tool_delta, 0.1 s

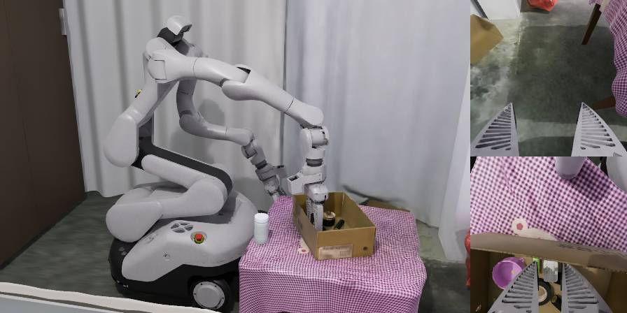R 287 830 1540, 6 100 -3, -28 4 96, 43. L 246 1021 2075, 49 86 -11, -25 2 -97, 119. Base. Camera 878, 0 34 94, 100 0 0

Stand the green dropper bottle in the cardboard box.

R500499488500500500507 L500500500 B500500500
